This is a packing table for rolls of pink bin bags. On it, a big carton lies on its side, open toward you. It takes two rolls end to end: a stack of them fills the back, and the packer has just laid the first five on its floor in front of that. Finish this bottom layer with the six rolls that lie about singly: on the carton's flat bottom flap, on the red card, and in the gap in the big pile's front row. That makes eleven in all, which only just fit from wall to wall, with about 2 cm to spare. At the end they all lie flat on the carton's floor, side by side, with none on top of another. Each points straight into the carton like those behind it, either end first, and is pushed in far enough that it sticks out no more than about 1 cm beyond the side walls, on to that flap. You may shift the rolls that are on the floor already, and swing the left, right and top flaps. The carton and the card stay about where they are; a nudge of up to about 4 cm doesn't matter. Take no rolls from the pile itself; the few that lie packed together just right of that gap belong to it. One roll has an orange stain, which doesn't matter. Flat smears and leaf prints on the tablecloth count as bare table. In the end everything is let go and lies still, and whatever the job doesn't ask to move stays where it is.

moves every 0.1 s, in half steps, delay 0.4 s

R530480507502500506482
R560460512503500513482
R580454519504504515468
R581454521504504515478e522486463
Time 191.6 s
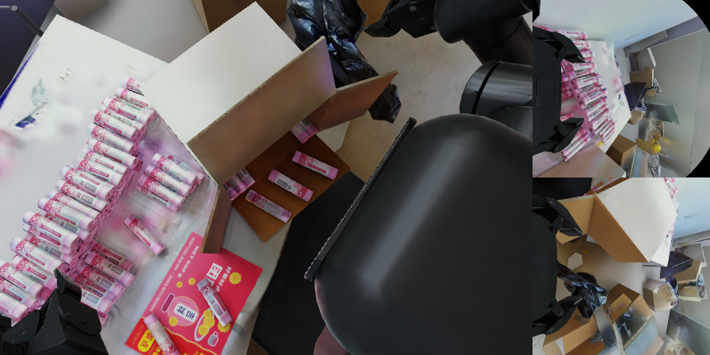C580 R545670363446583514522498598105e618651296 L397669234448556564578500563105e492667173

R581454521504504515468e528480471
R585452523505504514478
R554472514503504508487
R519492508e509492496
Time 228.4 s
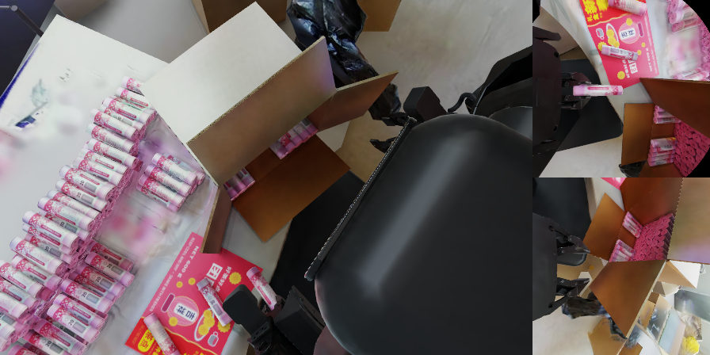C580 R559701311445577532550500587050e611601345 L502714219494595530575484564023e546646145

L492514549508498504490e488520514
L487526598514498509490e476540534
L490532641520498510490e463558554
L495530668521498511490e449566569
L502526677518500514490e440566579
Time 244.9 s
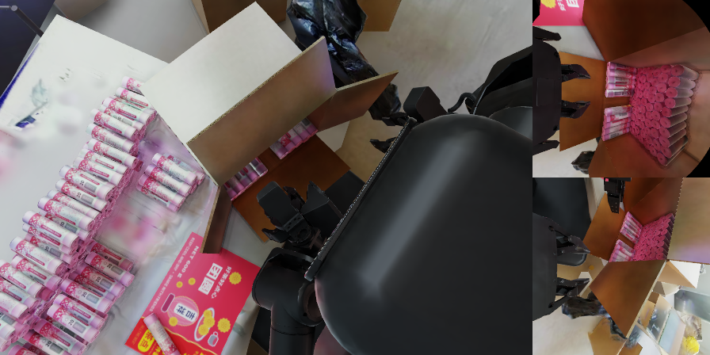C580 R559701311445577532550500587050e611601345 L504718277470578555576485564048e508666164

L443516395492496506500e580452444
L444520374486496508500e576444444
L453522360480498507500e570438449
L465522356475500504500e562438455
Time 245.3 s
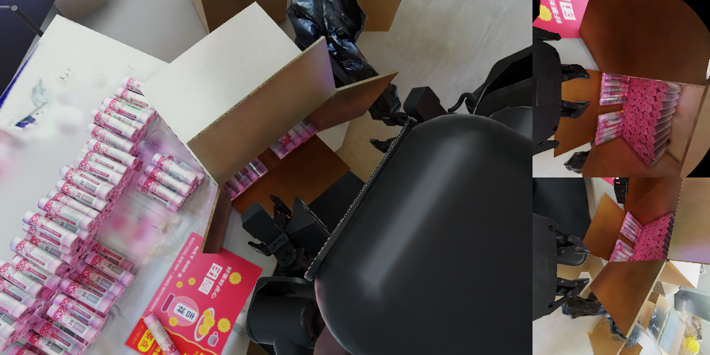C580 R559701311445577532550500587050e611601345 L495716270467573560575481564048e522661154

L473518359474502502500e552440463
L479510377477502503500e541446468
L487506404481500502500e530458477
L495502441488500501500e517474487
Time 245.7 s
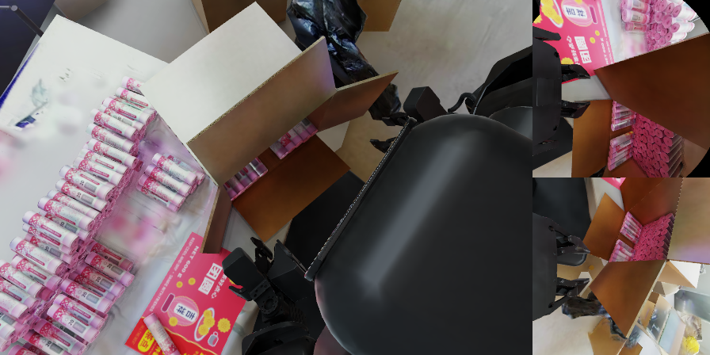C580 R559701311445577532550500587050e611601345 L485720245463577552575492565048e537650144

L498500474e508488494
L500500493
hold
hold
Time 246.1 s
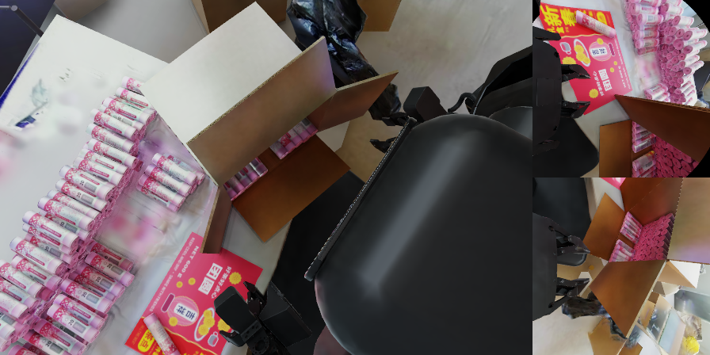C580 R559701311445577532550500587050e611601345 L481722223463583541576503564048e544641138

hold
L489502496e500504503
L455506484501500504500e500512510
L412508467500498510500e501522522
L383510446498494514500e500530530
L371508427495492514500e500534536
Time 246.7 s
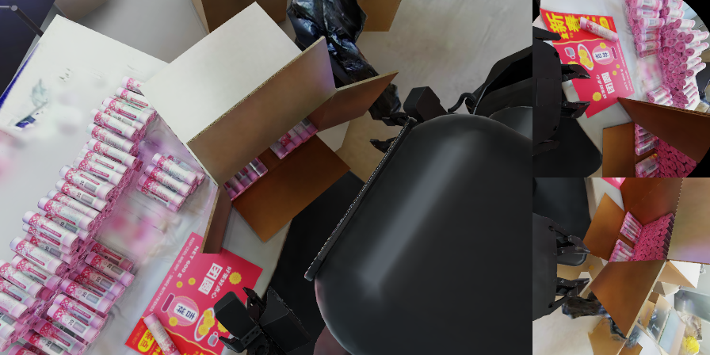C580 R559701311445577532550500587050e611601345 L481722221463584540576503564048e545640138

L378506410494492509500e498534540
L393502403495492506500e499530538
L419502404494492505500e500526536
L446502420494492502500e501518527
